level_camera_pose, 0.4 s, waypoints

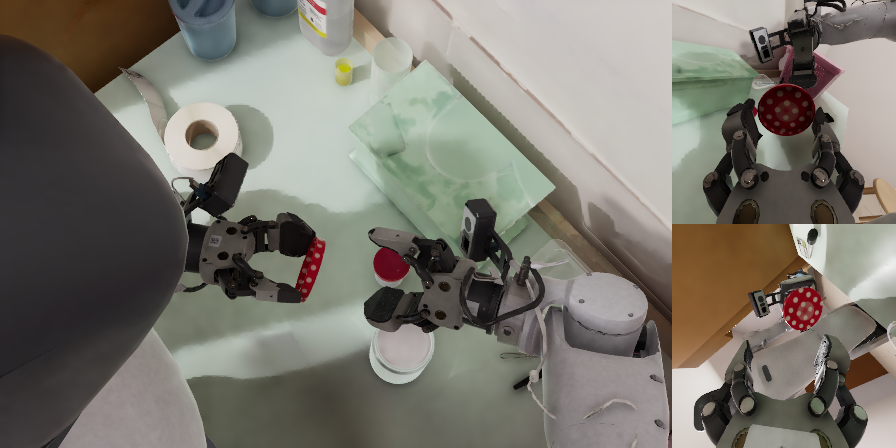R 38 885 231, -92 21 33, -3 80 -59, 91. L -39 933 246, 98 -2 -17, -16 -44 -89, 73. Camera 1105, 0 95 30, 100 0 0
R509721308408521533497580441091 L490733311598498483484456411073

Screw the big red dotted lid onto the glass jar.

R505721308407512536488581442092 L497723311593469480465443426033
